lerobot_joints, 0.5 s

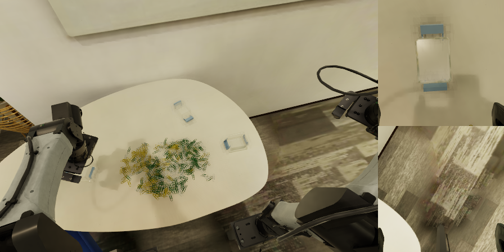R joints -57 78 98 -84 0 0, 151 -466 294, 23 -37 -90, -84 -54 0, 98. L joints 4 93 74 -59 -19 -61, 329 307 126, 18 34 -92, 92 -40 3, 98. Camera 12 27 701, 52 -14 -84, -27 -96 0
{"right_j1.pos": -57.3, "right_j2.pos": 78.0, "right_j3.pos": 98.1, "right_j4.pos": -84.2, "right_j5.pos": 0.0, "right_j6.pos": 0.0, "right_grip.pos": 100, "left_j1.pos": 4.2, "left_j2.pos": 92.6, "left_j3.pos": 73.6, "left_j4.pos": -58.6, "left_j5.pos": -18.9, "left_j6.pos": -60.7, "left_grip.pos": 99}

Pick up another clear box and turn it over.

{"right_j1.pos": -57.3, "right_j2.pos": 78.0, "right_j3.pos": 98.1, "right_j4.pos": -84.2, "right_j5.pos": 0.0, "right_j6.pos": 0.0, "right_grip.pos": 100, "left_j1.pos": 5.8, "left_j2.pos": 96.2, "left_j3.pos": 71.0, "left_j4.pos": -54.0, "left_j5.pos": -21.9, "left_j6.pos": -60.5, "left_grip.pos": 100}
